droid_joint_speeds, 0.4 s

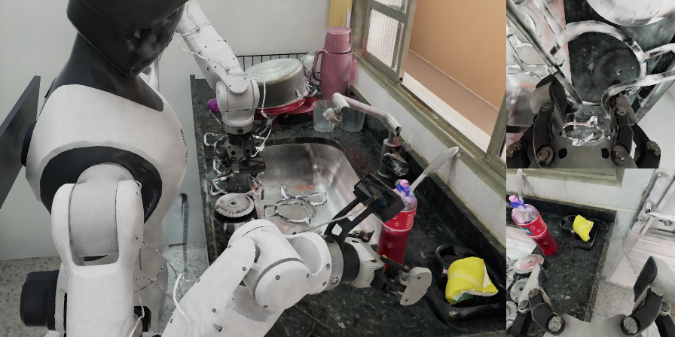R joints -82 -42 120 -131 -25 1 64, 454 -340 421, 91 27 -31, 29 -96 1, 120. L joints 114 41 -110 -134 4 -22 -48, 273 250 218, 1 -1 -100, -100 -8 -1, 54. Camera 150 -827 906, 13 84 -52, 99 -15 0

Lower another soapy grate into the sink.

[0.00, 0.00, 0.00, 0.00, 0.00, 0.00, 0.00, 0.00, -0.10, -0.02, 0.00, 0.00, -0.08, -0.08, -0.05, 0.89]
